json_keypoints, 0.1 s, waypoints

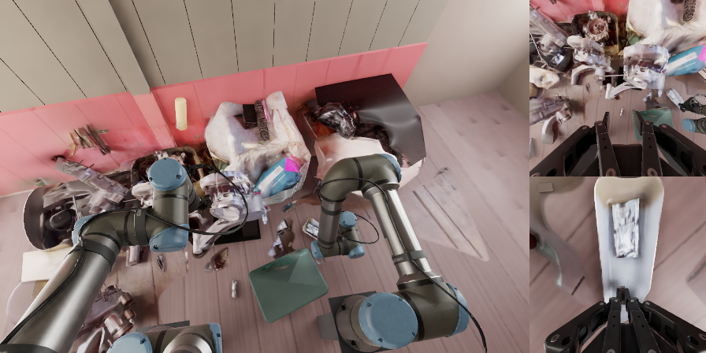R 379 -437 28, -1 -1 -100, 75 -66 0, 10. L 380 175 623, 17 3 -99, 17 -99 0, 51. Camera 15 -6 1387, 52 -7 -85, -14 -99 0
{"right": {"points": [379.9, -436.3, 147.6, 367.8, -427.2, 27.6, 390.2, -447.0, 27.6]}, "left": {"points": [359.5, 171.2, 741.6, 385.8, 139.9, 623.4, 373.8, 209.4, 623.4]}}

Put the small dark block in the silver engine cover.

{"right": {"points": [380.0, -435.4, 145.8, 371.5, -429.4, 25.9, 386.8, -442.8, 25.8]}, "left": {"points": [359.5, 171.2, 741.7, 385.6, 139.7, 623.5, 373.7, 209.8, 623.5]}}
